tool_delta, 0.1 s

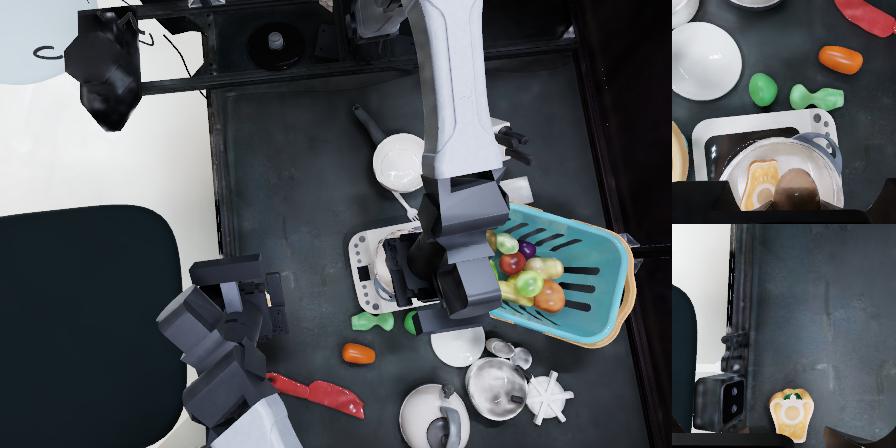R -136 640 -76, -5 91 42, 99 0 13, 67. L 108 609 12, -12 92 -38, -98 -17 -11, 40. Camera 704, 0 99 12, 100 0 0

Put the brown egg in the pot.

R490501534499498498499 L502502515500504500495
